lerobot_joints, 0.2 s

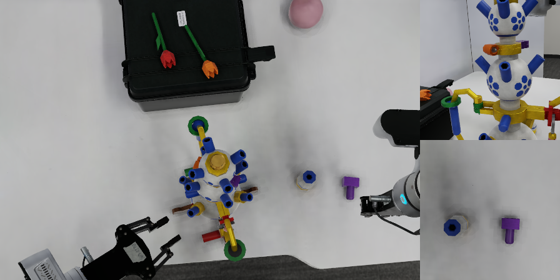R joints 45 69 -156 -96 74 56 61, 264 -250 124, -1 4 -100, -6 -100 -4, 23. L joints 10 -97 128 67 -150 -51 145, 241 93 161, 51 -82 -27, -85 -52 -2, 29. Camera 160 27 977, 27 -1 -96, -5 -100 0
{"right_j1.pos": 44.8, "right_j2.pos": 68.6, "right_j3.pos": -156.4, "right_j4.pos": -96.5, "right_j5.pos": 74.0, "right_j6.pos": 56.1, "right_j7.pos": 60.6, "right_grip.pos": 38, "left_j1.pos": 10.4, "left_j2.pos": -97.4, "left_j3.pos": 128.3, "left_j4.pos": 66.8, "left_j5.pos": -149.9, "left_j6.pos": -50.7, "left_j7.pos": 145.0, "left_grip.pos": 47}

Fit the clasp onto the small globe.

{"right_j1.pos": 47.0, "right_j2.pos": 76.2, "right_j3.pos": -157.3, "right_j4.pos": -87.4, "right_j5.pos": 73.2, "right_j6.pos": 57.0, "right_j7.pos": 62.9, "right_grip.pos": 38, "left_j1.pos": 10.4, "left_j2.pos": -97.4, "left_j3.pos": 128.3, "left_j4.pos": 66.8, "left_j5.pos": -149.9, "left_j6.pos": -50.7, "left_j7.pos": 145.0, "left_grip.pos": 49}
